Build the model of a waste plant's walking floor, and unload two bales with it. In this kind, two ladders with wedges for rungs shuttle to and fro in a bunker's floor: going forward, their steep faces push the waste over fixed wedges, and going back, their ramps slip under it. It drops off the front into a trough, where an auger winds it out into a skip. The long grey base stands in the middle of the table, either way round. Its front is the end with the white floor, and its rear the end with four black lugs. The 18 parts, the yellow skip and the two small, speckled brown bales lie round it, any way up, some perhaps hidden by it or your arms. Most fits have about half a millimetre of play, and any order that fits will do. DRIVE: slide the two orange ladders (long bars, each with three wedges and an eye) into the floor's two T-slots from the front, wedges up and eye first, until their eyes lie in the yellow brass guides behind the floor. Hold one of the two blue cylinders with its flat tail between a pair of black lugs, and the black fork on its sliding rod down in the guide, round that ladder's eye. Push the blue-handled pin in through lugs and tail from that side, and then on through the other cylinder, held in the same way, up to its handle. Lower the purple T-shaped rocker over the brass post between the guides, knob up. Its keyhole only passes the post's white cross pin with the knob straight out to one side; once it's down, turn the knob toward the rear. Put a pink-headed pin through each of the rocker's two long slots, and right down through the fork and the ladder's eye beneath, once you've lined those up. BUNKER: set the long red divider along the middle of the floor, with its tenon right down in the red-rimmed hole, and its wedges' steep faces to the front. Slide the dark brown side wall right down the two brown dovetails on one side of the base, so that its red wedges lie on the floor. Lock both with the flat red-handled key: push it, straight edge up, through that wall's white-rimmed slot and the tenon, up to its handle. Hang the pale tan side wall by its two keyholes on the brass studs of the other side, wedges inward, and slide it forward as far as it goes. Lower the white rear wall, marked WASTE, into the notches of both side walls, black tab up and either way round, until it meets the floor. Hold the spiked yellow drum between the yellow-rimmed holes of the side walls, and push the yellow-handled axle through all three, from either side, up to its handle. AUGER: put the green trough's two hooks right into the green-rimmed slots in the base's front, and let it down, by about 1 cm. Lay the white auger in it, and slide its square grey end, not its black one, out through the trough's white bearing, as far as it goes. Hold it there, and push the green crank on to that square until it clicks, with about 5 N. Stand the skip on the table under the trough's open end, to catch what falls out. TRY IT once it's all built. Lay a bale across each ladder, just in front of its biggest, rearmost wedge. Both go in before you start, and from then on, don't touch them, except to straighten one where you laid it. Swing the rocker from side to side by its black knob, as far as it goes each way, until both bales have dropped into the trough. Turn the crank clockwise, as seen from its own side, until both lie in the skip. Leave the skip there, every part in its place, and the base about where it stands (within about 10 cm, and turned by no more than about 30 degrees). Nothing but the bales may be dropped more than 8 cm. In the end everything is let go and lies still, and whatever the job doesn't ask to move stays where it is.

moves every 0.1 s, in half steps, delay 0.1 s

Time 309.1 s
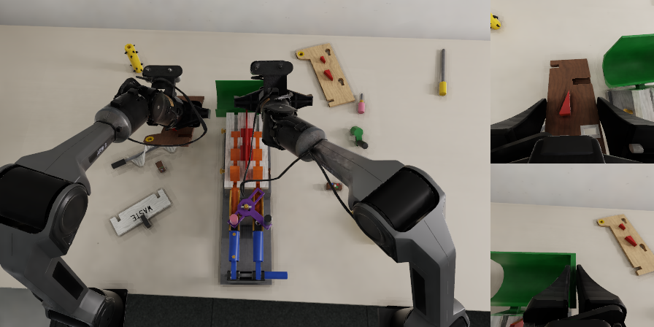C568 R512688375500567575600500499007 L461692362513591540599491488068

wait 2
R500500500502502500494
R502498496504502500494
R502496492
R499496490506500500494
R499496490
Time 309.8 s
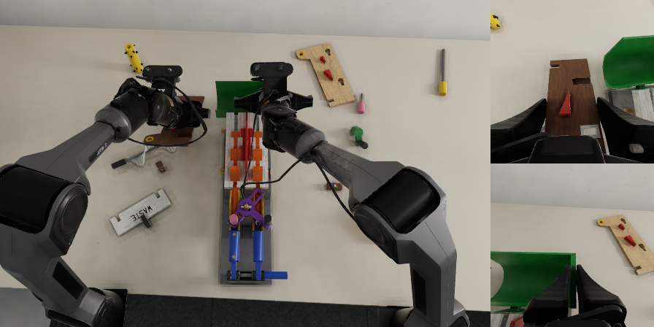C568 R512688374501566575600500499007 L461692362513591540599491488068

R497496490
R498498492504500500494
R498498494
R498500496
